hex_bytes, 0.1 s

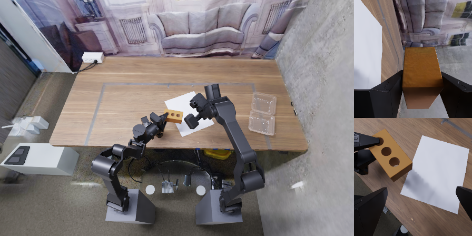R 88 748 477, -40 80 44, 73 -1 69, 86. L -54 822 498, 65 2 76, 4 -100 0, 34. Camera 977, 0 86 51, 100 0 0

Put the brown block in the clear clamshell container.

8517608A98AF7E574400D800800800800800800FFF
